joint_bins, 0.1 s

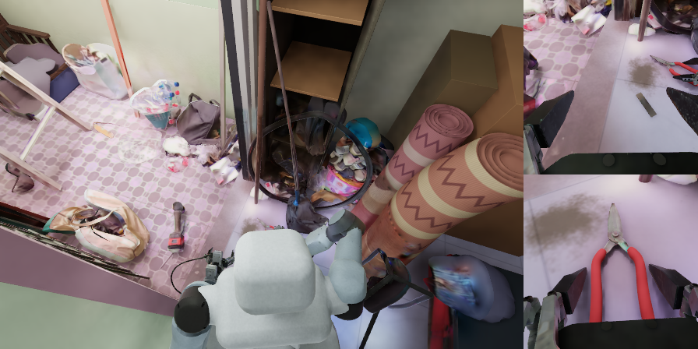R joints -7 68 -110 69 89 29 20, 442 -50 8, 57 47 -67, 64 -77 0, 77. L joints 115 -72 -29 -123 -10 14 -2, 298 207 221, 81 -13 -58, -18 -98 -2, 101. Camera -81 24 1535, 52 -3 -85, -7 -100 -1

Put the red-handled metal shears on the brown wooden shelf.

127 127 130 128 127 127 128 88 128 128 128 128 128 128 128 255
